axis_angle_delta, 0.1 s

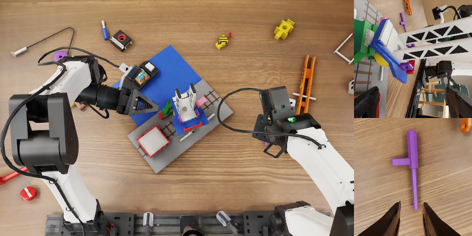R 254 -237 69, 26 -16 -95, -34 -94 7, 24. L 301 96 145, -14 -95 -29, -30 -24 92, 68. Camera 29 21 890, 31 1 -95, -1 -100 -1

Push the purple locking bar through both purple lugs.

right position: 0.2 -0.2 -0.7; rotation: 0.08 0.76 0.65 4.0; gripper: 2.3
left position: 0.0 0.0 0.0; rotation: -0.77 0.59 0.24 0.1; gripper: 6.8
